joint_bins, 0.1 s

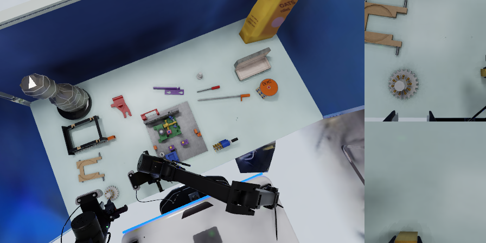R joints 53 125 91 -32 -18 -34, 267 133 25, 0 50 -87, 100 1 0, 16. L joints -9 56 61 -65 -4 -9, 230 271 193, 46 -2 -89, -2 -100 1, 26. Camera 284 -35 968, 14 -6 -99, -37 -93 0

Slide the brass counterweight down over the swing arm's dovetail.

128 126 131 122 129 129 0 128 128 128 128 128 128 74
